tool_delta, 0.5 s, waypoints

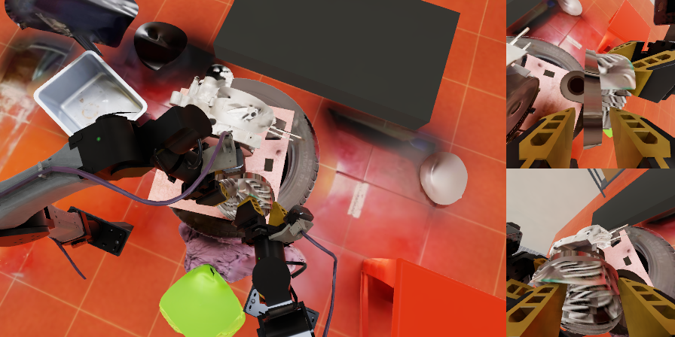R 23 553 38, -9 38 92, 74 64 -19, 63. L -60 543 74, 60 76 -25, 10 -38 -92, 42. Camera 834, 0 98 20, 100 0 0

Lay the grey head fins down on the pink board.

R492512503494498499529 L506507497497503502458
